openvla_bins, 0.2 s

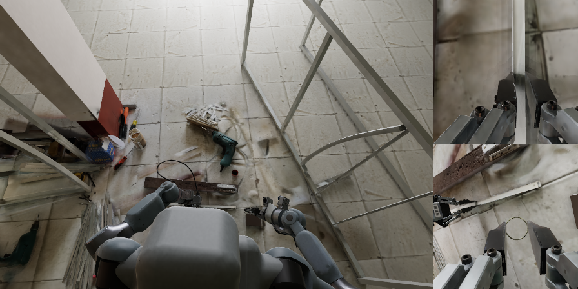R 154 337 1226, -55 10 83, 77 46 45, 23. L -99 354 1399, 45 42 79, -4 89 -45, 11. Camera 1428, 0 -44 -90

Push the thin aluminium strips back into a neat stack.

128 128 128 128 128 128 52 129 130 129 128 128 128 0
